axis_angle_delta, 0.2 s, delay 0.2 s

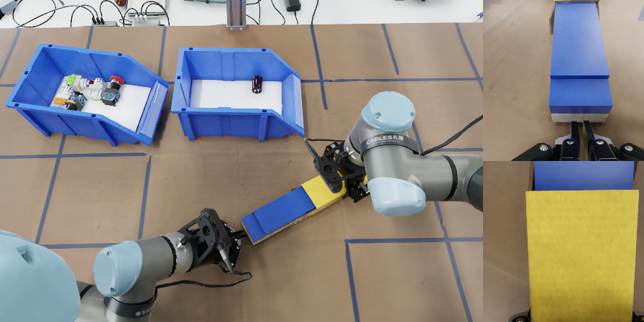R 450 -242 21, 0 1 -100, 89 46 0, 68. L 323 5 30, 33 -63 -71, -89 -46 -1, 9. Camera 152 2 771, 44 -1 -90, -2 -100 0

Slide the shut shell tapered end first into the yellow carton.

right position: 0.0 0.0 0.0; rotation: -0.13 -0.63 -0.77 0.1; gripper: 5.0
left position: 1.5 -2.8 0.1; rotation: -0.92 0.39 -0.01 0.1; gripper: 0.4
